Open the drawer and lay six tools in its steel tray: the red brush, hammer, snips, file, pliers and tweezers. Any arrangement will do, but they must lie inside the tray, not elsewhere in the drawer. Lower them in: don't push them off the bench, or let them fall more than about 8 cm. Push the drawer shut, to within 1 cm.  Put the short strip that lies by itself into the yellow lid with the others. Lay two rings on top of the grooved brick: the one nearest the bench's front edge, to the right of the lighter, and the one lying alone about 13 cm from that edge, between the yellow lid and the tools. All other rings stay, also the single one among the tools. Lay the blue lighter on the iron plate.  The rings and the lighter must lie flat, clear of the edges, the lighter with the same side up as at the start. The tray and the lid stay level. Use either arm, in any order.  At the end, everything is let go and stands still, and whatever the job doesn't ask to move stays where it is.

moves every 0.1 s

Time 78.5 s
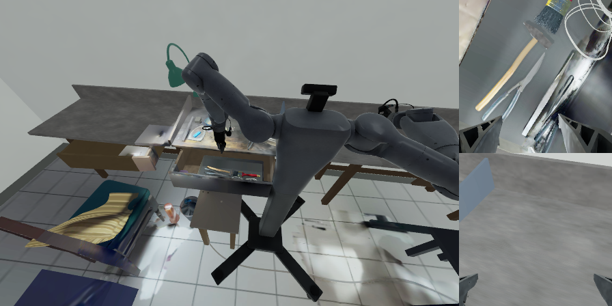C546 R689640449480557580597502523082e680606323 L487691437500599487544488411041e474561408

L559498537505478501500
L560499536504478500500
L560499535504477500500e505522529
L558500536504477500500e524505541
L555500536504477502500
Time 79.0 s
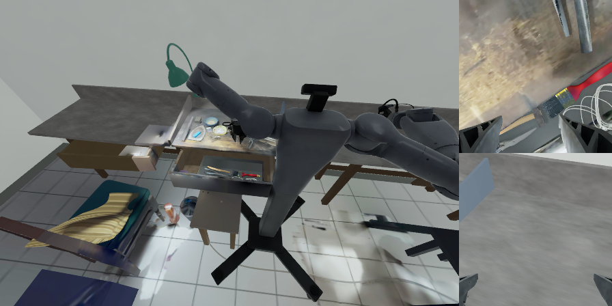C546 R689640449480557580597502523082e680606323 L516690455503600495579494439041e476570419

L557500537504477503500
L553503535503479503500e553494545
L548506533503482503500e553497539
L529514521502491503500
L515520510
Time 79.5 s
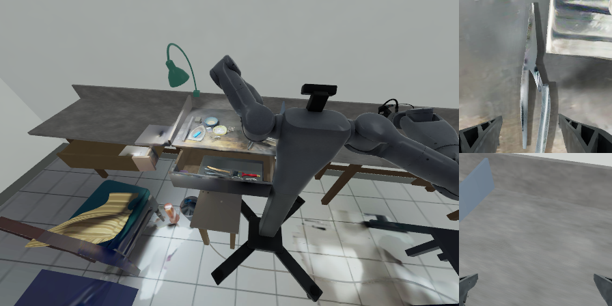C546 R689640449480557580597502523082e680606323 L538693470500600500594500466041e496570438

L504514502
L502504501
L502500502
hold
hold
